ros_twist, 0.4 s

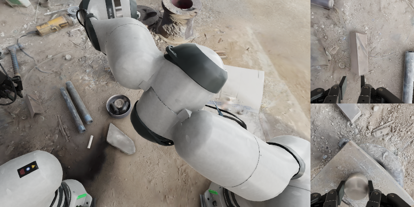R 622 106 141, 0 -1 -100, 9 -100 1, 45. L 390 557 135, 0 0 -100, 50 -87 0, 29. Camera -1 3 759, 49 -5 -87, -3 -100 4

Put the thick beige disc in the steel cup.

right_twist: {linear: {x: -0.001, y: -0.003, z: 0.044}, angular: {x: -0.02, y: 0.00, z: 0.00}}
right_gripper: {position: 0.004}
left_twist: {linear: {x: 0.000, y: 0.000, z: 0.000}, angular: {x: 0.00, y: 0.00, z: 0.00}}
left_gripper: {position: 0.029}
